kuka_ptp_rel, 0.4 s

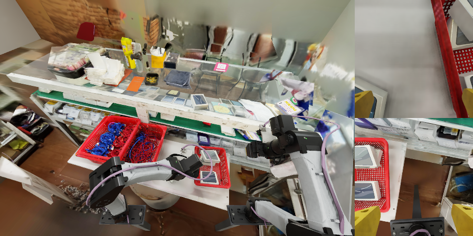R joints -3 63 80 -87 -1 0, 198 -319 273, 34 0 -94, -5 -100 -1, 73. L joints -65 95 60 -30 -22 -48, 210 -2 98, 51 -19 -84, -24 -97 8, 91. Camera -111 41 858, 66 1 -75, 0 -100 0

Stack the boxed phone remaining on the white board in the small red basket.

R: GRIP(72.4)
L: PTP_REL {A1 1.27, A2 8.23, A3 8.72, A4 -20.50, A5 3.44, A6 -39.66}
L: GRIP(91.5)
